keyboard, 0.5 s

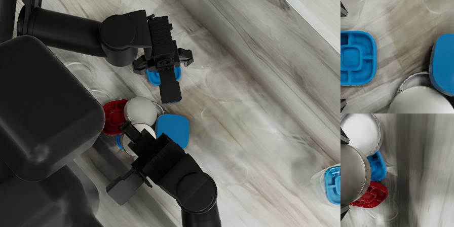R -77 1120 126, -31 88 35, -63 -47 62, 86. L -18 1167 317, 2 100 -2, -98 1 -19, 107. Camera 1201, 0 99 17, 100 0 0

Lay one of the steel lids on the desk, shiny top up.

R> d49 r7 w42 k5 e1 l5 x10 L> a10 r23 w7 k7 e1 l8
